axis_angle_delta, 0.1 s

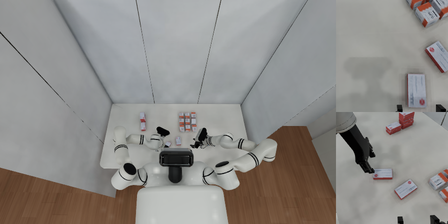R 290 -149 158, 26 48 -84, 88 -47 0, 49. L 296 73 73, 23 -12 -97, -47 -88 0, 59. Camera -159 16 1396, 50 2 -87, -1 -100 -2

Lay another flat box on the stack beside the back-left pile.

right position: 0.0 0.0 0.0; rotation: -0.01 0.83 -0.56 0.1; gripper: 5.0
left position: -0.5 -0.5 -0.1; rotation: -0.01 0.01 -1.00 1.1; gripper: 5.9
